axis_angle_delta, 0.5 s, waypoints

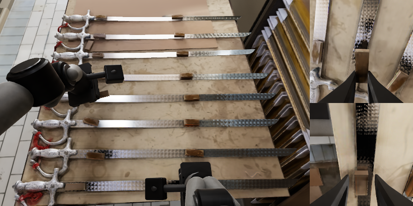R 346 -124 23, 8 0 -100, 100 2 8, 35. L 586 136 62, 19 -13 -97, -96 -23 -16, 15. Camera 313 -33 552, 45 0 -89, 0 -100 0

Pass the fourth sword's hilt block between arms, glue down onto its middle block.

right position: 2.0 0.7 4.7; rotation: 1.00 -0.02 0.00 13.7; gripper: 3.6
left position: -4.3 -5.0 2.4; rotation: -0.99 -0.12 -0.13 33.0; gripper: 0.9
